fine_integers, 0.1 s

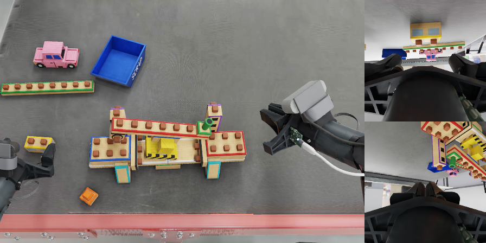R 322 -214 243, 68 49 -55, -58 82 1, 0. L 333 323 76, 88 -9 -47, 13 99 5, 84. Camera -6 -4 840, 46 -5 -88, -4 -100 3
32241,-21447,24350,-6548,20812,3658,0,33278,32280,7618,1632,20567,-328,8382

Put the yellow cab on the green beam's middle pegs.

32228,-21435,24345,-6550,20813,3661,0,33334,32760,7080,877,20393,-614,8436
